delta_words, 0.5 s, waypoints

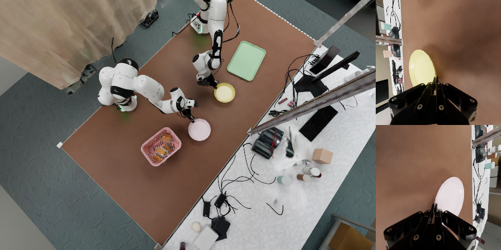R 37 1345 324, 42 77 -47, 50 -63 -59, 6. L 245 1347 636, 54 78 -33, -67 63 40, 4. Camera 1405, 0 98 21, 100 0 0

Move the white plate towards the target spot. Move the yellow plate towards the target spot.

R left 8 up 14 near 2 tipnear 3 cw 1 tipright 1 close 6 L right 8 up 16 away 7 tipnear 1 ccw 1 tipright 3 close 4
